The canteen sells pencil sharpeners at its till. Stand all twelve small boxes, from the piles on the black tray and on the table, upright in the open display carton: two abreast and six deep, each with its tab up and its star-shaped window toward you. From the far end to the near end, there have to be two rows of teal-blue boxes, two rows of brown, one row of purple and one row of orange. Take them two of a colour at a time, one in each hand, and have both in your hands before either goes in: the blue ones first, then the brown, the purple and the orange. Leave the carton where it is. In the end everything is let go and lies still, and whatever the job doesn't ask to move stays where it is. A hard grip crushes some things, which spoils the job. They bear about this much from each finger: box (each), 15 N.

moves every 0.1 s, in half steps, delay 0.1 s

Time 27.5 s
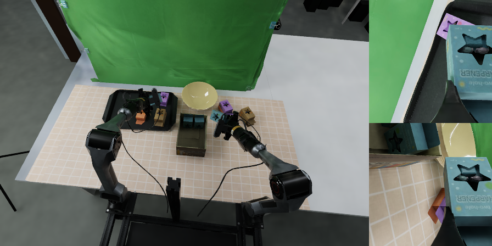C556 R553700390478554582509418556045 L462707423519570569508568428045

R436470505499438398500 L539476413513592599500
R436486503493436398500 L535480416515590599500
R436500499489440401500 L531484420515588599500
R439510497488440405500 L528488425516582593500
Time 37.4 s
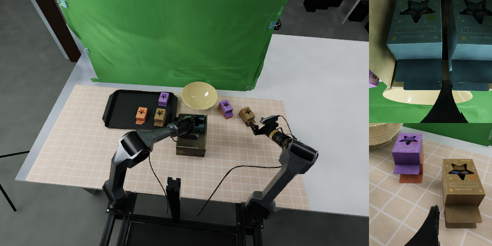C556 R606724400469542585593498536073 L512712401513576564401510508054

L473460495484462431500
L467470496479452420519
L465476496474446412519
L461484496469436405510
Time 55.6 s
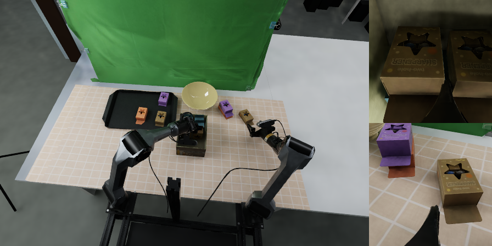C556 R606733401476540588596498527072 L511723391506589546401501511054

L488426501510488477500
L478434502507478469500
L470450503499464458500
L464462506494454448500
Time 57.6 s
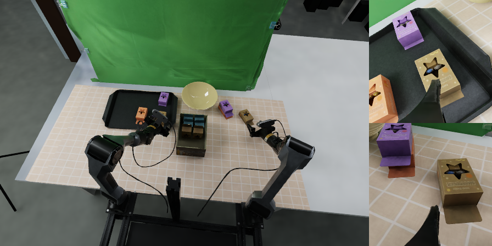C556 R606733401476540588596498527072 L475724401527558577587520454073

L466542498496448460500
L471536495497458468500
L483524494498474480500
L491514493499488490500
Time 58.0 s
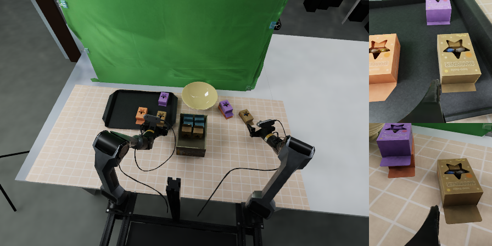C556 R606733401476540588596498527072 L470729401517555582598502478073

L497508492
L499508492
L501508490
L501508490
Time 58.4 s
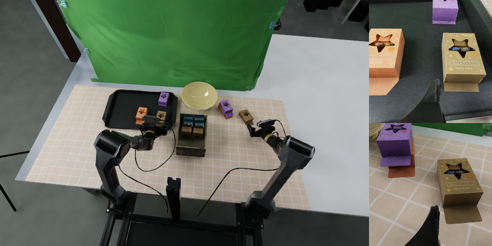C556 R606733401476540588596498527072 L470729401516555582598501480073

L501506492
L500504496
hold
hold
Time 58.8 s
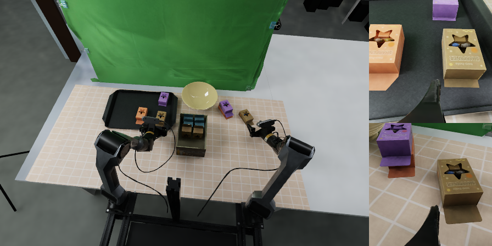C556 R606733401476540588596498527072 L470730400516555582598500480073

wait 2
R496508515500490500500 L506512515
R493516531500482498500 L509522529
R486522542500484500500 L513528543
R479526545500490500500 L514526553
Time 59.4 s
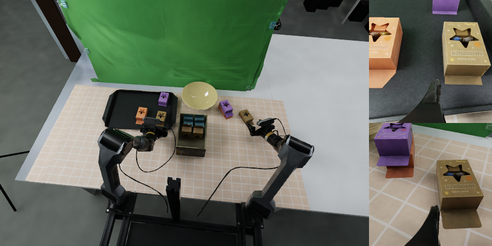C556 R607735405471540587594497533072 L471735402516557581598501480073

R478524539 L509520549
R478520535 L507514544
R487514526500500500495 L506506534504500498495
R494512519498502500495 L505502528504500498495
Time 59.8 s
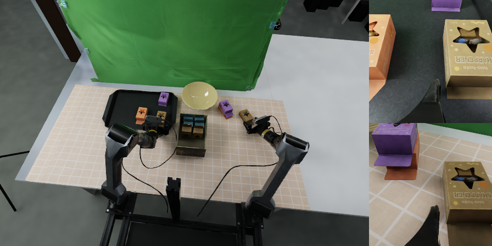C556 R602738411467539586593498536071 L472739408516557581598500480071

R497508510498502500495 L502498520502500500495
R499504506498502500495 L502496514502500500495
R500502504498502500495 L501494510502502500495
R500502502498502500495 L501494510502500500495
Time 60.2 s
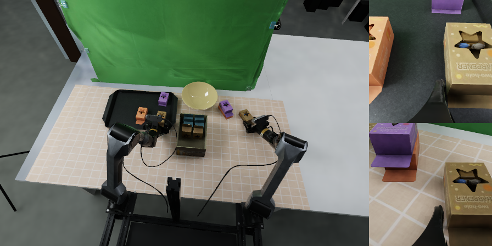C556 R602739412468539586593498536063 L472740409516556581598500480064

R500504502498502500495 L501494510502500500495
R498504502498502500495 L501494510502500500495
R500502502498502500495 L499494508502500500495
R500502502500502500495 L498498504500500500495
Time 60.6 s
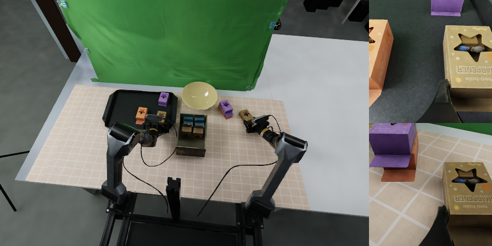C556 R603739412468540586593498535056 L472739410516555582598500480056

R500500500500502500495 L500500502500500500495
R500500500500500498495 L502500500500502500495
R500502500500500500495 L502500500500502500495
R500500498500500500495 L500502498498500500495
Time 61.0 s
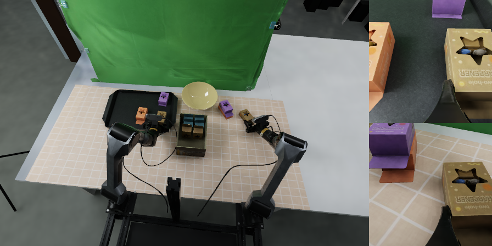C556 R603739412469540586594499535049 L472739411517555582598500480049

R500500498500500498495 L500502498498500500495
R500500498500500500495 L500502498498500500495
hold
hold
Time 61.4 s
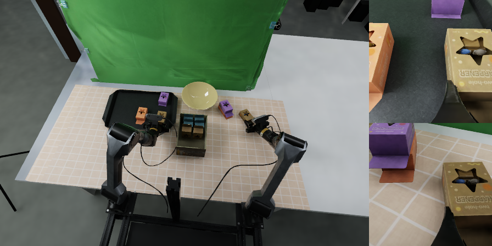C556 R603739412469540586594499535045 L472739411517555582598500480045

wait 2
R498486500500500500495 L500486498500500500495
R498472498500498500507 L500472498500500500495
R498452498 L500454498500500500495
R496438498 L498436502504500500507
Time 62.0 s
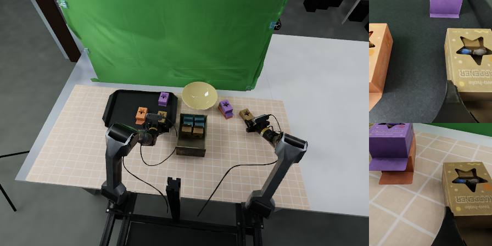C556 R603736412469540586594498534045 L473737410517557580598500479044

R496454498 L498450504
R496476496 L499468506
R498492498 L496484504
R498496498 L496488504
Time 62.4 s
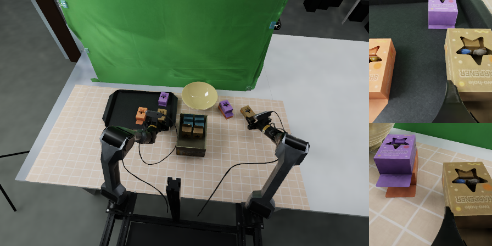C556 R603731412469540586594498535045 L473732410518557580598500478044

R498496498 L497486506
R498496498 L497486506
R498496498 L498488504
L498492504
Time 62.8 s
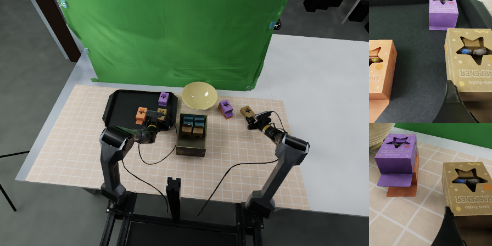C556 R602731412468540586594498535045 L472731410518556581598500479044

L500494504
L500496504
L500496502
L500496502
hold
